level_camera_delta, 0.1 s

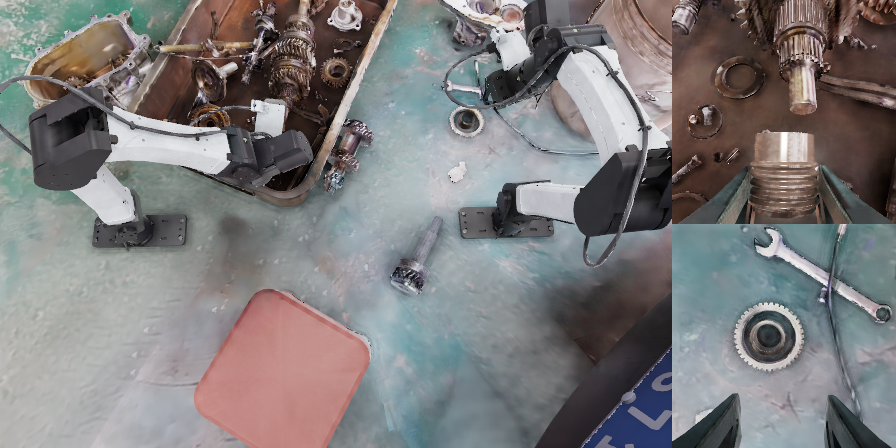R 327 758 484, -11 96 27, 93 0 36, 47. L -138 834 433, 6 69 73, 99 2 -10, 36. Camera 894, -1 96 27, 100 1 0

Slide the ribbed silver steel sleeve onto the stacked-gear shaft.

R500500500500500500499 L509494503502501499490
